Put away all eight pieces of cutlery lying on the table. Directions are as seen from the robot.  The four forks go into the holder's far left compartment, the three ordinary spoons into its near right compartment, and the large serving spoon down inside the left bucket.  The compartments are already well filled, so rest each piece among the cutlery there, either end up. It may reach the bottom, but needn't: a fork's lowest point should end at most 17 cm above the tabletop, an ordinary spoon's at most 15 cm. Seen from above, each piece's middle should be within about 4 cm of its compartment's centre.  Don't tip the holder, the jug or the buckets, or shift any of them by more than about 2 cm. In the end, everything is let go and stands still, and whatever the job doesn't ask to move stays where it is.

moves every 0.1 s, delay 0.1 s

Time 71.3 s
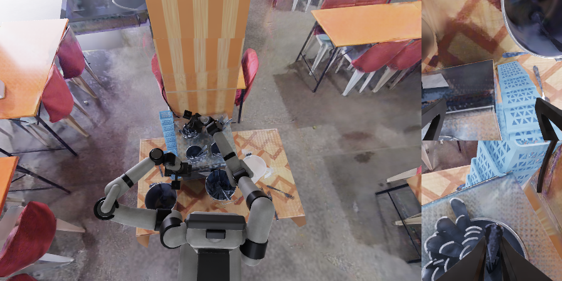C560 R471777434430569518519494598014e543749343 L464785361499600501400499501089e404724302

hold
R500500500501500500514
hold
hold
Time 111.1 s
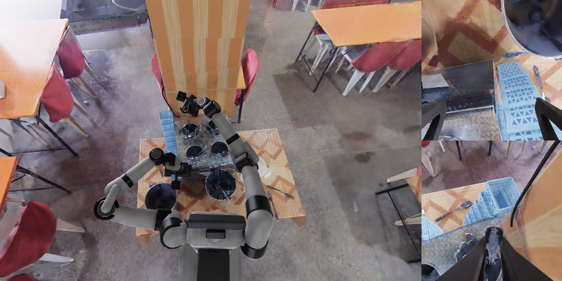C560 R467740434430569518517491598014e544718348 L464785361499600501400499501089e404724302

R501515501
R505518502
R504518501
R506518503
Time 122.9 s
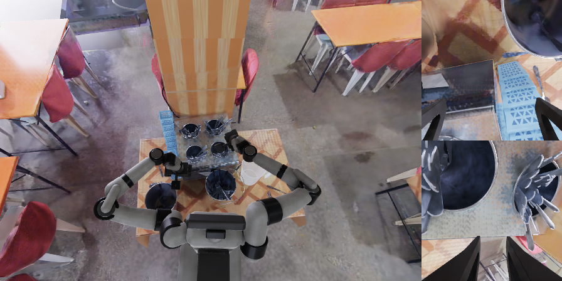C560 R531772410479581555457442569026e602718319 L464785361499600501400499501089e404724302

R513502493503498496500
R513502493503498496500
R512502492503498496500
R512501494503499496500
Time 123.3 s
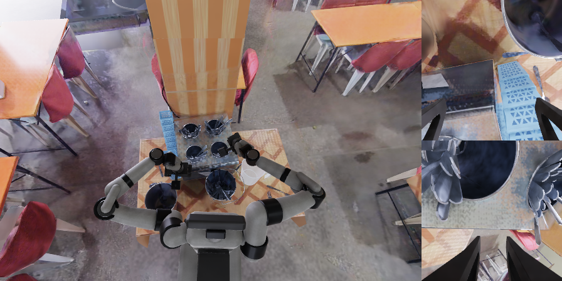C560 R536774407481580557452442566026e605716315 L464785361499600501400499501089e404724302

R511501493503498497500
R511501493503498497500
R513502492503498496500
R513503492503498496500
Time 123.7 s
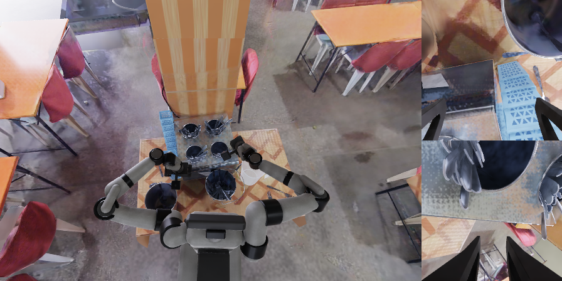C560 R540775404484579560448442562026e607713311 L464785361499600501400499501089e404724302

R512502492503498497500
R512502492502498497500
R512503492502498496500
R512503492502499496500
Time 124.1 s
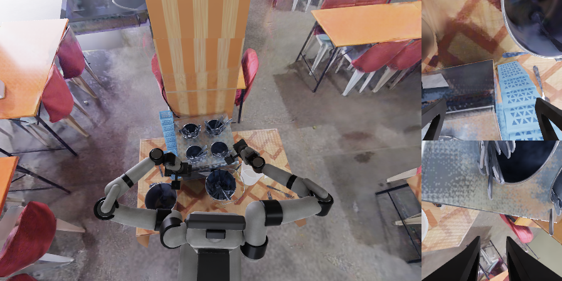C560 R545777401486578562443443559026e608711307 L464785361499600501400499501089e404724302

R511502492502498497500
R511501492502498497500
R512502492502498497500
R512503491502498497500
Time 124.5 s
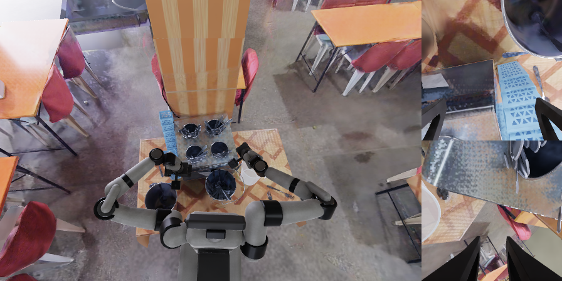C560 R549779398488577563439444556026e609709303 L464785361499600501400499501089e404724302

R512503491503498497500
R512504491502498497500
R511503491502498497500e499489492
R511503492502499497500e498489493
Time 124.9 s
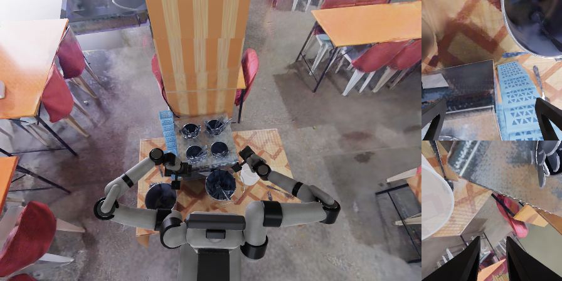C560 R554781394489575565435446553026e610707299 L464785361499600501400499501089e404724302

R512500494502499496500
R512496497503498496500
R513501493502498497500
R512504491502498497500
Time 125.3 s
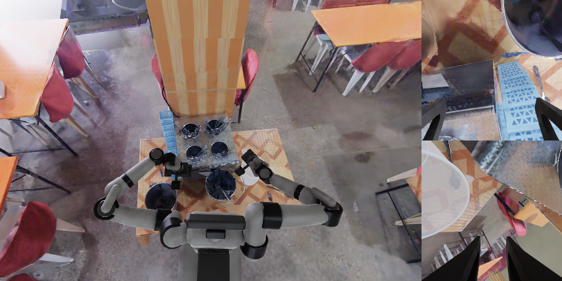C560 R558783391491575566431448550026e610704296 L464785361499600501400499501089e404724302

R512503492502499497500
R511503490501499497500
R510503491501498497500
R510503491501498497500
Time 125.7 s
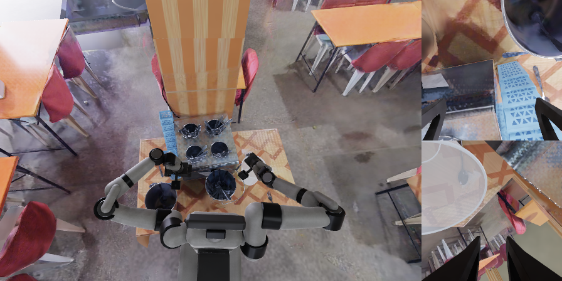C560 R562784387493574567427450547026e610702293 L464785361499600501400499501089e404724302

R510503491501498497500
R511504490501498497500
R510504490501498498500
R510504490501498498500
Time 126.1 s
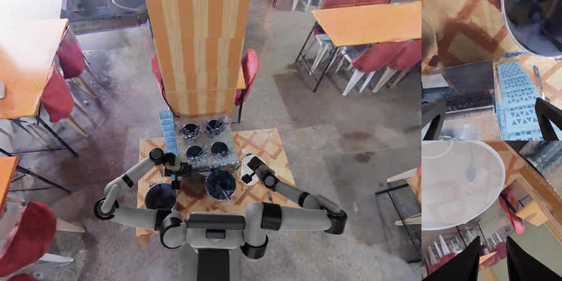C560 R566786384494573568424453544026e610701290 L464785361499600501400499501089e404724302

R510505490501498497500
R510505490501498497500
R510505490501498497500e497493494
R511505490500499497500e497493495
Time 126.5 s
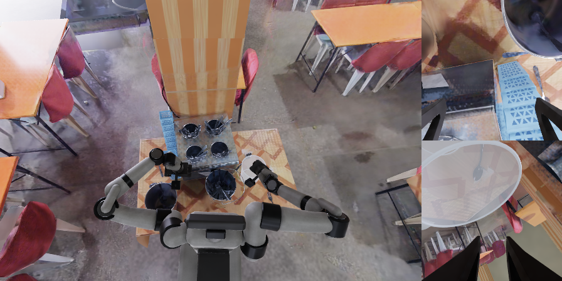C560 R570789379495573568421455541026e610699287 L464785361499600501400499501089e404724302

R512500495502499497500
R507496499503497497500
R509503492501497497500
R511505490500498497500
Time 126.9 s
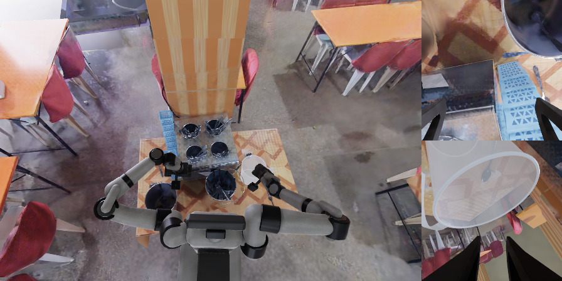C560 R573791375495573568418458539026e610698285 L464785361499600501400499501089e404724302

R513504491501499497500
R511505491501498497500
R511505490501498497500
R511505491500499497500
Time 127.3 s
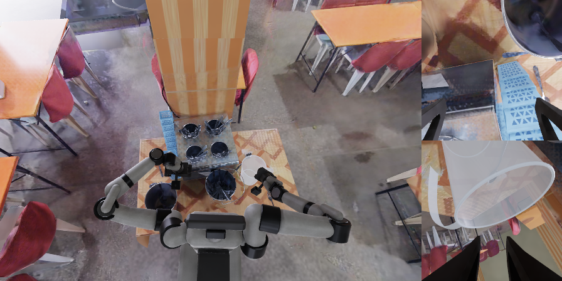C560 R577793372496572569415461535026e609697282 L464785361499600501400499501089e404724302

R511506490500499497500
R510506491500498497500
R510508489499498497500
R510507489499497497500
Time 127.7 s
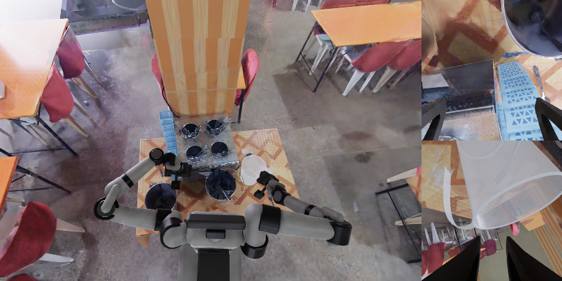C560 R580795368497572569412465533026e609696280 L464785361499600501400499501089e404724302

R510508489500497497500
R511507489500498497500
R510508489500498498500
R510506491500498498500
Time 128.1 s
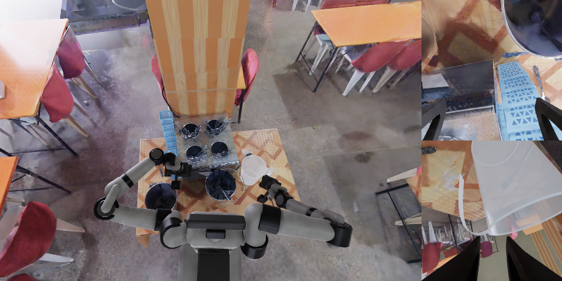C560 R583798363497573568409469529026e609696279 L464785361499600501400499501089e404724302

R510507491500498497500
R508507490499498497500
R508508489499498497500
R509508490500498497500
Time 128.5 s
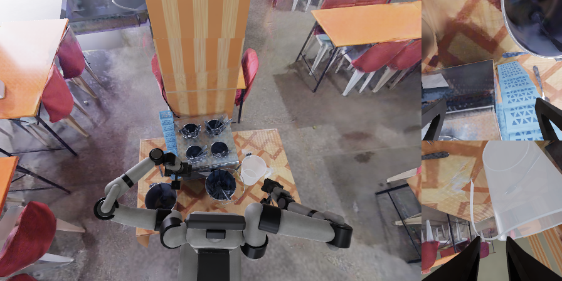C560 R586801360497574567407473526026e609696278 L464785361499600501400499501089e404724302

R510509489500497497500
R509508490499497498500
R509508490499498498500
R508507491500498497500
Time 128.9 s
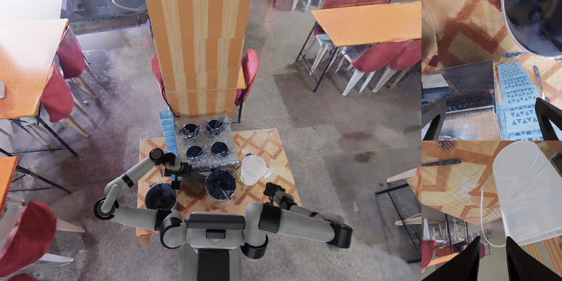C560 R589804356497575566405476522026e609696278 L464785361499600501400499501089e404724302

R508509489499497497500
R508508490499497498500
R508509490499497498500
R507510489499497497500
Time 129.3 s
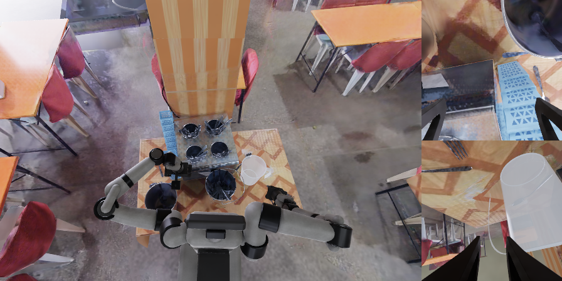C560 R592808352496576565404480518026e609697278 L464785361499600501400499501089e404724302

R507510490499497497500
R506509491500497498500
R506509491500497498500
R504509491499496498500
